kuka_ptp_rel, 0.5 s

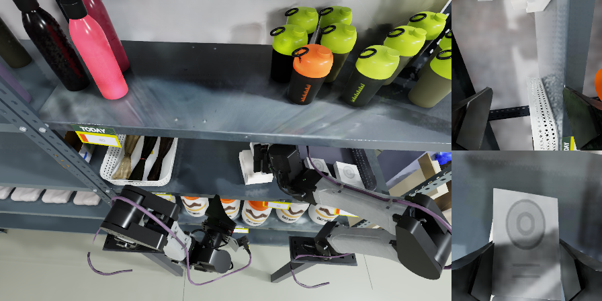R joints 47 66 32 5 27 18, 277 -113 125, 86 26 -43, 26 -96 -5, 67. L joints -104 109 24 47 -82 56, 111 46 64, 93 -35 -9, -6 10 -99, 87. Camera -177 1 820, 56 3 -83, 6 -100 0

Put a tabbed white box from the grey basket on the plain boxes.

R: PTP_REL {A1 1.54, A2 6.93, A3 6.04, A4 -3.96, A5 0.71, A6 2.08}
R: GRIP(26.8)
L: PTP_REL {A1 -3.12, A2 -3.06, A3 -6.12, A4 2.70, A5 -0.40, A6 -0.72}
L: GRIP(87.0)
